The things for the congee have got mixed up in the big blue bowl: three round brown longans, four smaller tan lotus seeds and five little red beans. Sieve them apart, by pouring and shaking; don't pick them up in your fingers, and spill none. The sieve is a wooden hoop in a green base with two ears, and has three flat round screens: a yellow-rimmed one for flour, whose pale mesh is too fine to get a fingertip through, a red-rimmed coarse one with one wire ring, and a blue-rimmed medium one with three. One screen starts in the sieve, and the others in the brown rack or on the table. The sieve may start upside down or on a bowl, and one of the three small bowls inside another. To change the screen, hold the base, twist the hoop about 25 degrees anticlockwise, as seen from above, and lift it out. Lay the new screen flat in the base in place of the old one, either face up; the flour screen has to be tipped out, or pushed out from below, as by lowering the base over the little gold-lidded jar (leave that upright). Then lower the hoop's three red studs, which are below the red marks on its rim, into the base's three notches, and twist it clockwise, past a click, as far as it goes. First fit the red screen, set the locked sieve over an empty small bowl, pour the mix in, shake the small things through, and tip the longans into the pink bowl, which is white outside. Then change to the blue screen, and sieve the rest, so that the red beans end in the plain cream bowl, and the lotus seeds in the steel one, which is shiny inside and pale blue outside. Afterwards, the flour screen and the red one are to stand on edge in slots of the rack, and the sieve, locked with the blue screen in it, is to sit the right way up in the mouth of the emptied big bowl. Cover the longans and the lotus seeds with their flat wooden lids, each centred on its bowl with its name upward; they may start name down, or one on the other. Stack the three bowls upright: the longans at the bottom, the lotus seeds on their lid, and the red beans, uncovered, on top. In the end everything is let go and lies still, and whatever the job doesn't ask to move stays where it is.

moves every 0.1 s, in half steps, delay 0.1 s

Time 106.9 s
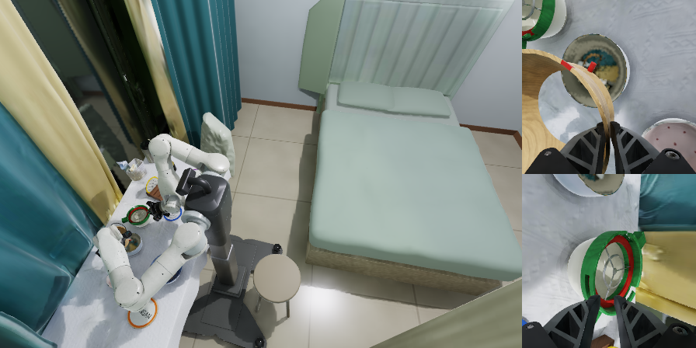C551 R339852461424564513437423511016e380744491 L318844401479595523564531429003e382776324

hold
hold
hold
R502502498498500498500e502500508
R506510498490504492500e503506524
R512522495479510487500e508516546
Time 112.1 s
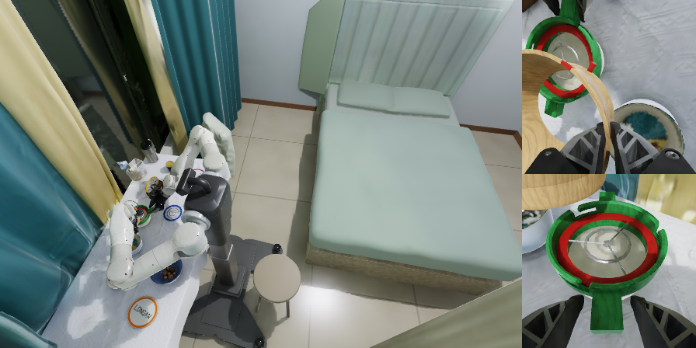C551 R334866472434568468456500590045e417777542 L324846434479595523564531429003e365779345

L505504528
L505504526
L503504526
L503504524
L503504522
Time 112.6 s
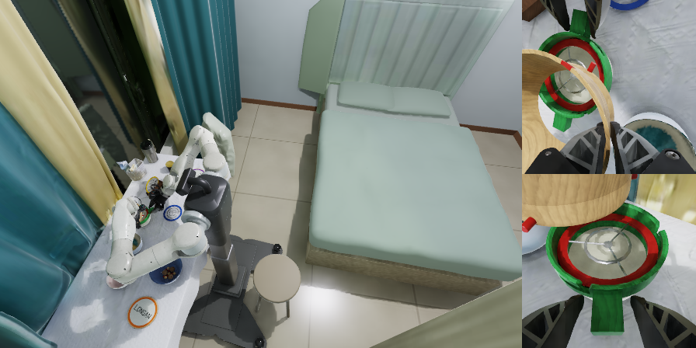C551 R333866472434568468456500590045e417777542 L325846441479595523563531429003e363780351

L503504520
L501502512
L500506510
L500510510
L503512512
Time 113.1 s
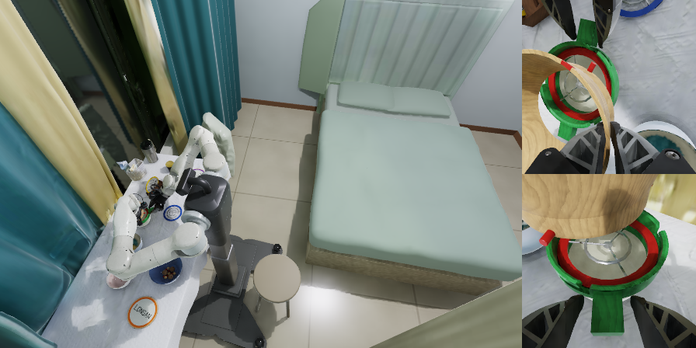C551 R333866472434568468456500590045e416777542 L326847446479595523564531429003e362780355

L500510510
L500508510
L498508508
L498508508
L500508506
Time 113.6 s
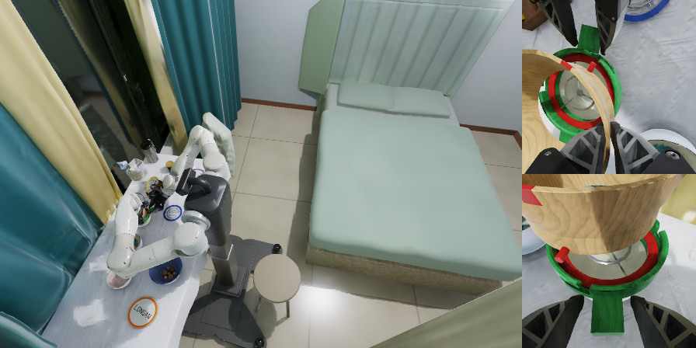C551 R333866472434568468456500590045e416777542 L326849448480595523564531429003e361781357

L500506506
L498506506
L498506506
L500506504
L500506504
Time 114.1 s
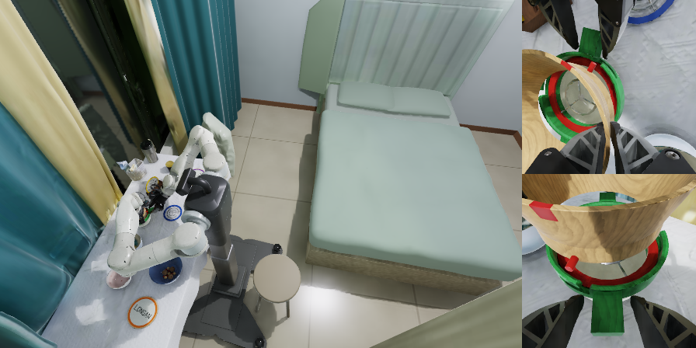C551 R333866472434568468456500590045e416777542 L326851450480595523564531429003e361782359

L500504506
L500504506
L498506506
L498506504
L500506504
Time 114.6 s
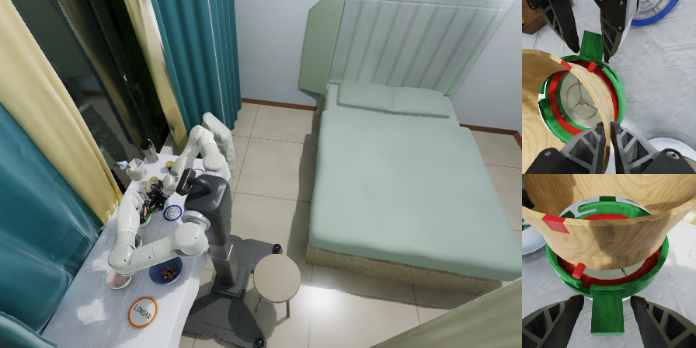C551 R333866472434568468456500590045e416777542 L327851451480595523564531429003e360783360

L500506504
L500504504
hold
hold
hold
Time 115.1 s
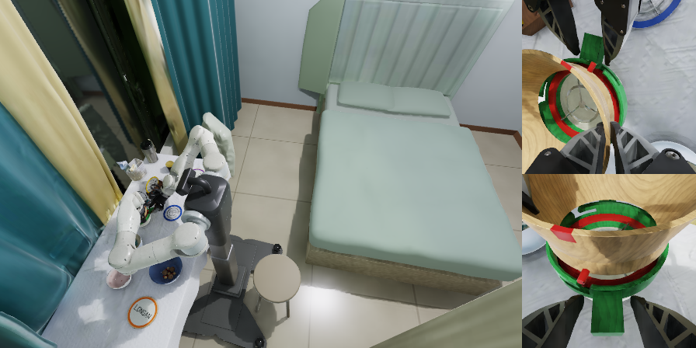C551 R333866472434568468456500590045e416777542 L327852452480595523564531429003e360783361

hold
R500500500500500500460
R500500500500500500460
R500500500500500500469
R500500500500500500478
R500500500500500500478
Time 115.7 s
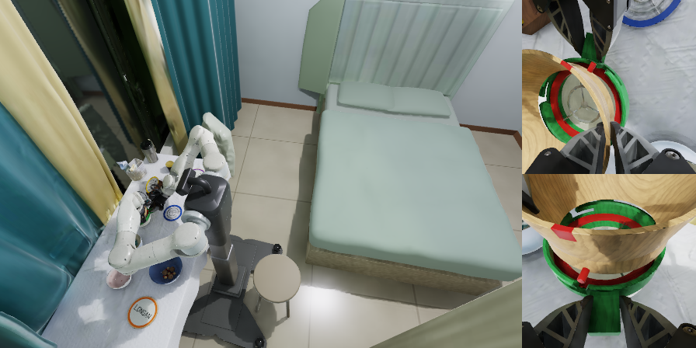C551 R333866472434568468457500590024e416777542 L327852452479595523564531429003e360783361

R500500500500500500478
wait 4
L504506496506502508498
L508512492513502515498
L514520491506502510498
L512520497
L506514500
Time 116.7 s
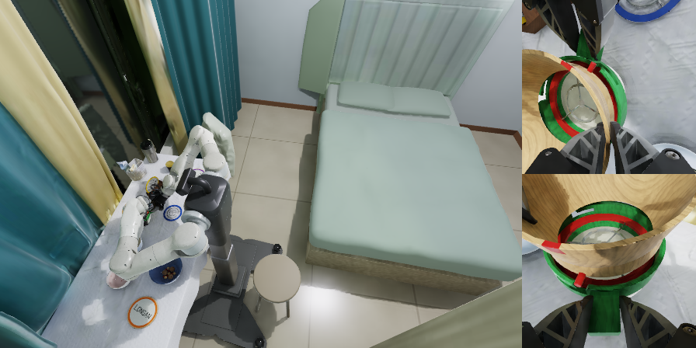C551 R333866472434568468457500590024e416777542 L327855451473592527561539431003e362786357

L506510496
L504506500494496494498
L502508506487490487498
L498510502490502490498
L496512494496514496498
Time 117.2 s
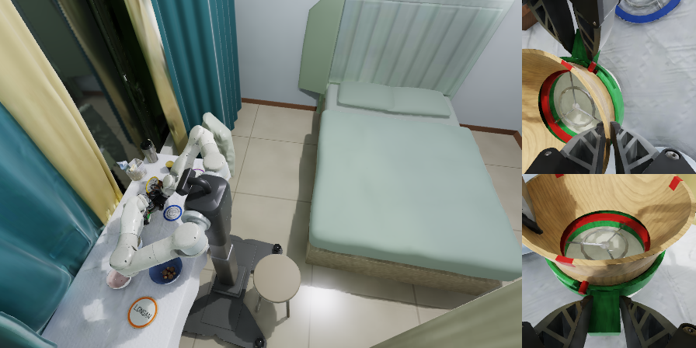C551 R333866472434568468457500590024e416777542 L327857452476594522564533430003e361786360

L498512492500514498498
L502506498500500498498
L506506502500490500498
L508506506500486500498
L506504504500490500498
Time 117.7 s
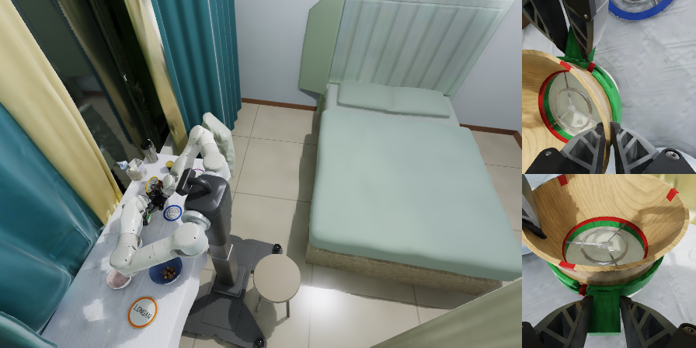C551 R333866472434568468457500590024e416777542 L327859451477595522563532429003e361786361

L504502502500502498497
L502502498500512498497
L502502498500508498497
hold
hold
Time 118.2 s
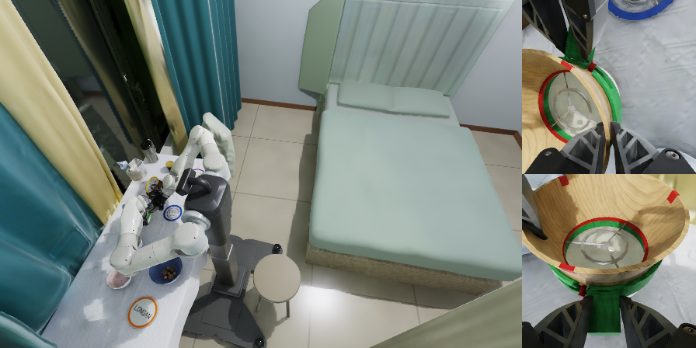C551 R333866472434568468457500590024e416777542 L327859451477595523562532428003e361786361

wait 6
L496500494500518500498
L487500489498534500498
L481500487498538500497
L477500487498538500497
L475500487500538500497
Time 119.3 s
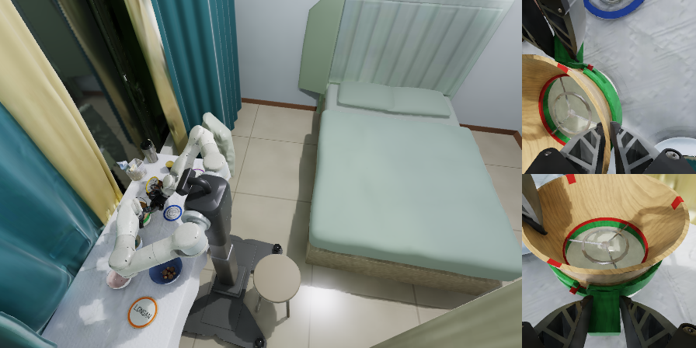C551 R333866472434568468456500590024e416777542 L325859450484595526544531416003e361784359

L478500491500532500497
L484500493500520502497
L486500497500518502497
L486500497500518502497
L484500497498518502497
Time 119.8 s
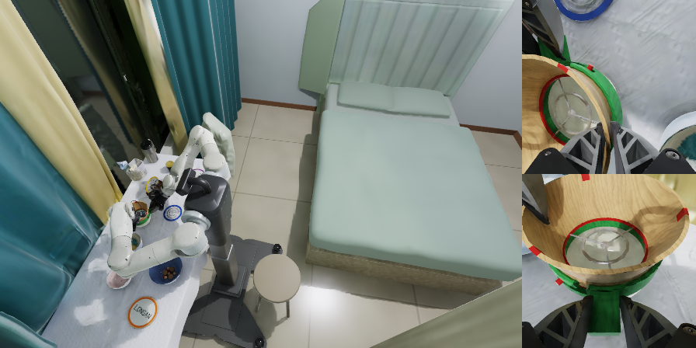C551 R333866472434568468456500590024e416777542 L322859448491595530523531408003e361782358

L486500497498518502497
L486500497500512502497
L488500497
L490500496
L494500496498494502497
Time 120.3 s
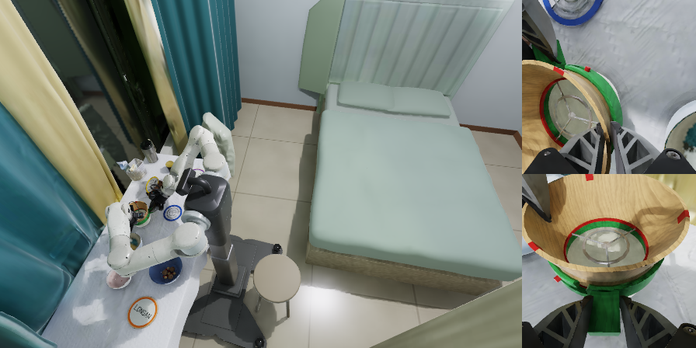C551 R333866472434568468457500590024e416777542 L321859448495595530513531406004e360782359

L498500496498488502497
L498500496498490502497
hold
hold
hold
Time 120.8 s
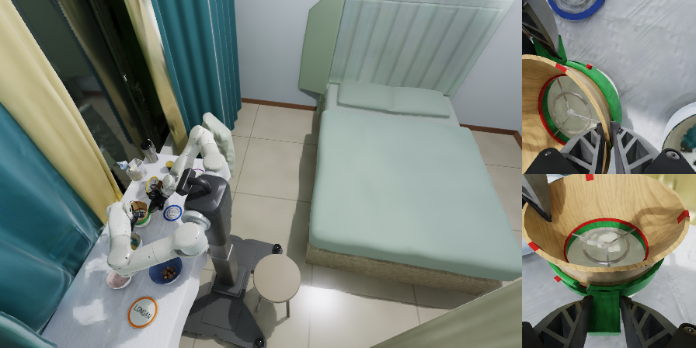C551 R333866472434568468457500590024e416777542 L320859448492595529518530406004e361782359

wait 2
L498500498500500500527
L498500498500500500527
L500498502502500500520
L504498506
L504498508
L504496510
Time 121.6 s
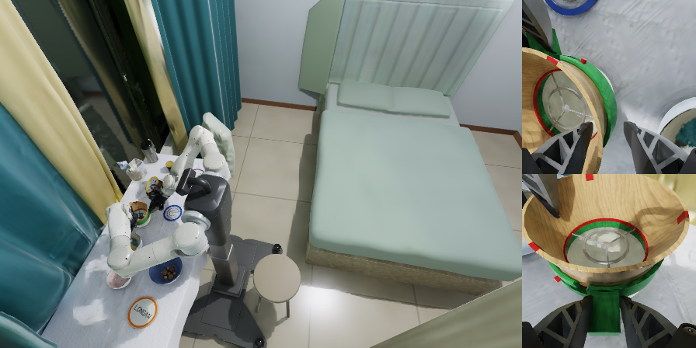C551 R333866472434568468457500590024e416777542 L320860447492596528519529406029e361782358

L504496510
L508468500
L510438492
L502450494
L502482504
L506498506
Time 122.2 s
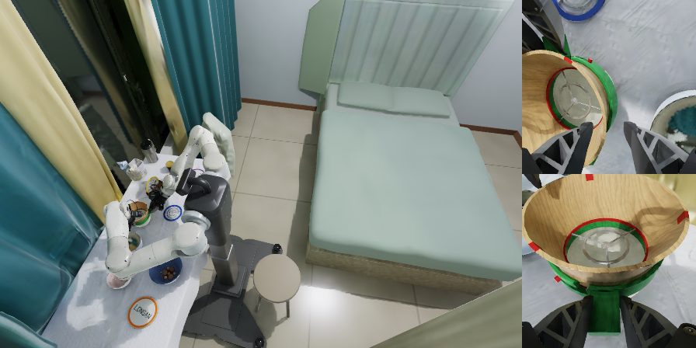C551 R333866472434568468457500590024e416777542 L320852445491595529518530406029e361779355

L504498506
L504498506
L504498506
L504498506
L504498506
L504498504
L502498504
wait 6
L500500494500498498500e502498496
L495502472500490496500e505494484
L487506441500480494500e512490463
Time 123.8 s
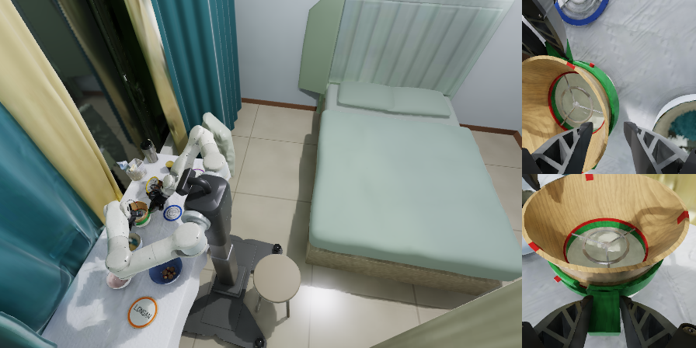C551 R333866472434568468457500590024e416777542 L321852445493595529520530407029e362778354

L486510413500472490500e522486445
L489510392499464486500e529482433
L492508372499454484500e540480422
L502508360501448482500e554478413
L513510351505442480500e568478409
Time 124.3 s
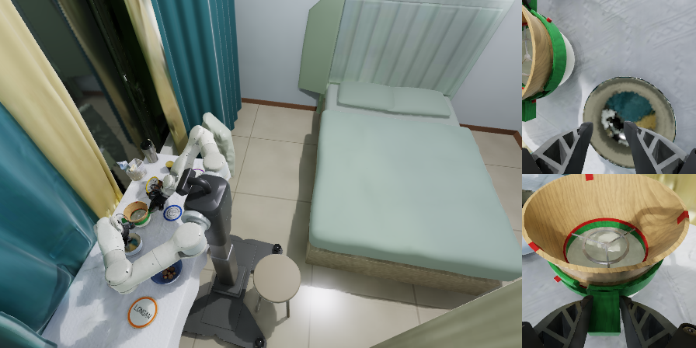C551 R333866472434568468457500590024e416777542 L318854419495596528552526419029e370775339

L527510349507436478500e580482408
L543510354509434476500e592486412
L560508365513432473500e602492419
L571508381517430471500e613498429
L579510398519430471500e617504441
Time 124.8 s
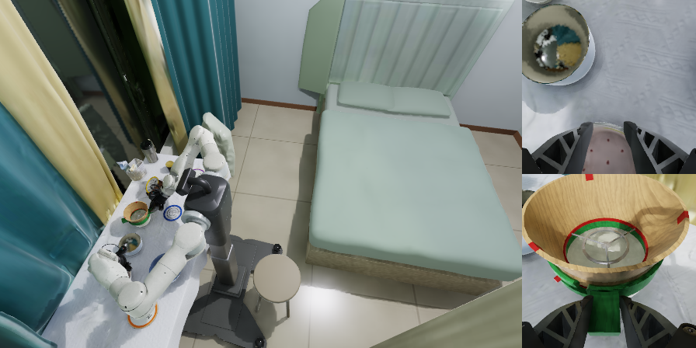C551 R333866472434568468457500590024e416777542 L328856382498594535593514466029e392771317

L586510420523432471500e620510452
L590508444525436471500e619516465
L586506462525440471500e613518477
L579504482527446473500e604524489
L566500499527454477500e594528498
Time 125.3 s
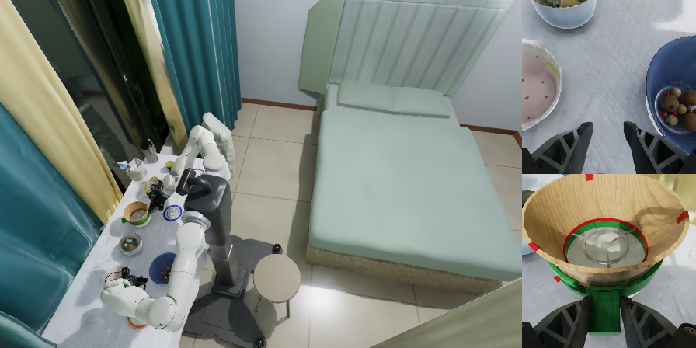C551 R333866472434568468457500590024e416777542 L349858365496585552596489525029e421774307

L556498505525462481500e580524502
L545498512521470485500e564522505
L535498512515478487500e546516506
L521498511510488492500e526510505
L508498506504496498500e510504502
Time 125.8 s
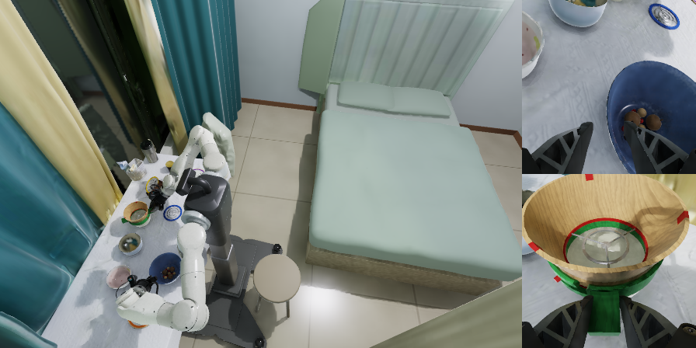C551 R333866472434568468457500590024e416777542 L361858366491575565582468547029e438779307

hold
hold
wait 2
R500490494500498500490
R499480488500496500490
R499472484500494500490
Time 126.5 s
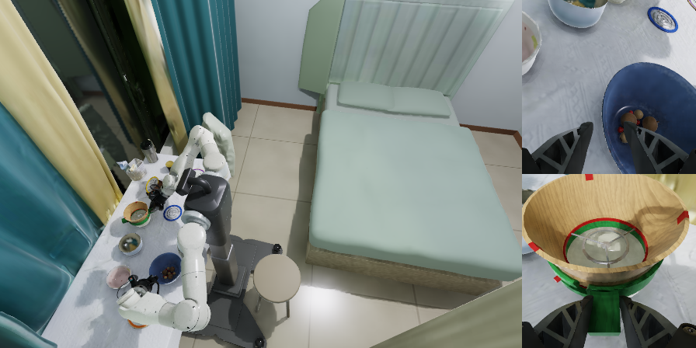C551 R334866471435569468456500590024e416776542 L361858366491574566582467548029e439780307

R495466482500494502490
R491462482498494502490
R493464482498494502490
R491472480500492502490
R493478472500490502490
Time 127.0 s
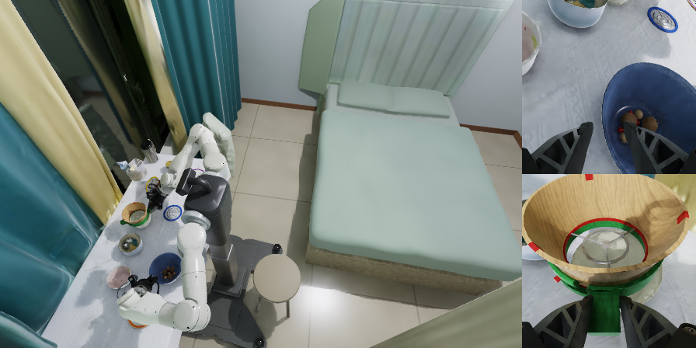C551 R334860467438569464451500587024e417774542 L361858366491574566582467548029e439780308

R493480468498488502490
R493480468498488502490
R491482470500488504490
R491482470500490504490
R493482470500490502490
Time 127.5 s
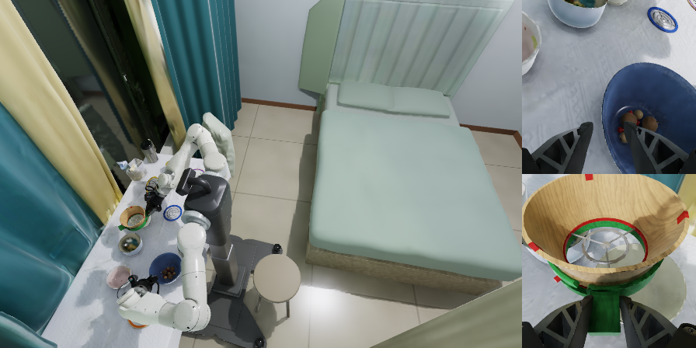C551 R334857460442570458442500581024e413773540 L361858366491574566582467548029e439780308

R493480470500488502490
R493480470500488502490
R491482472500490502490
R491482472498490502490
R493482476498492502490
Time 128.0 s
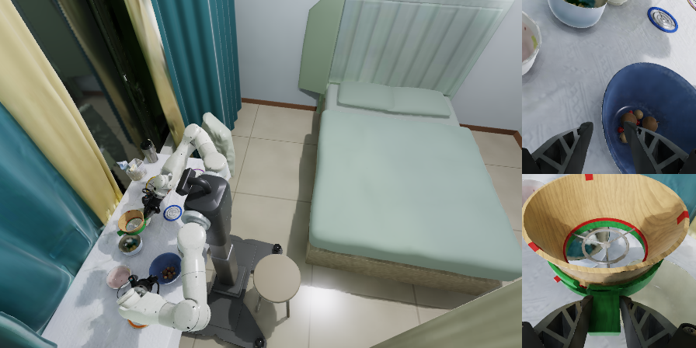C551 R334855454446570453434500575024e410772539 L361858366491574566582467548029e439780308

R493484480500494502490
R493486480500492502490
R493486480498492502490
R491486482498494504490
R491486484
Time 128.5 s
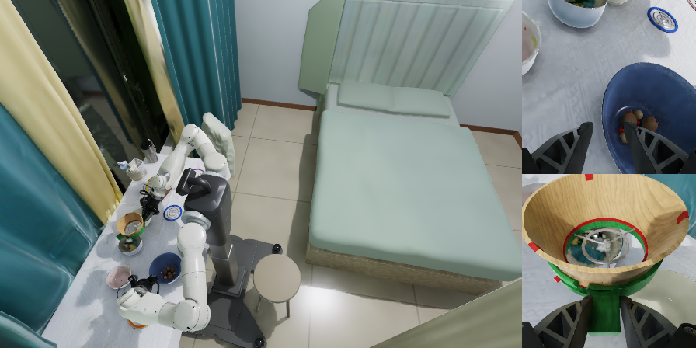C551 R334853449450570450430501571024e407771537 L361858366491574566582467548029e439780308

R493486484500496502490
R493486486500496502490
R493488486498496502490
R493490488498496502490
R493488488
